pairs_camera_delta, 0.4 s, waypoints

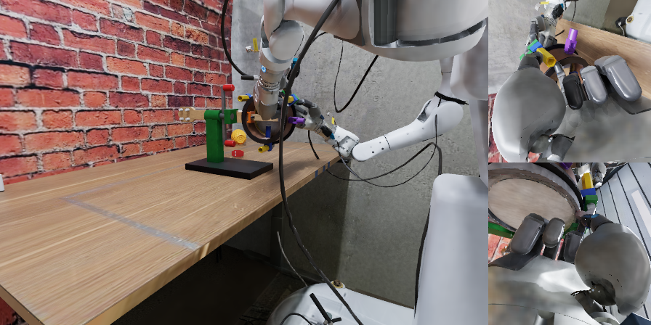R 166 -209 895, -48 -3 -88, 84 26 -47, 0, tips -52 -162 219, -56 -166 222, -30 -140 134, -6 -137 139, 10 -146 127. L 122 -184 808, 74 1 67, -42 79 45, 25, tips -58 153 217, -58 188 218, -28 153 120, -7 157 116, 12 161 110. Camera 242, 0 -98 -22

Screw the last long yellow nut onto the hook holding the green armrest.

R: position x=+0 y=-1 z=+0 rotation rx=+0.0 ry=-0.2 rz=+0.0 thumb thumb_x=-1 thumb_y=+1 thumb_z=+0 index index_x=+0 index_y=+0 index_z=+0 middle middle_x=+0 middle_y=+0 middle_z=+0 | L: position x=+0 y=+0 z=+0 rotation rx=+0.1 ry=+0.1 rz=+0.0 grip=-25 thumb thumb_x=+3 thumb_y=+4 thumb_z=-2 index index_x=+2 index_y=-5 index_z=-1 middle middle_x=+0 middle_y=+0 middle_z=+0 ring ring_x=+0 ring_y=+0 ring_z=+0
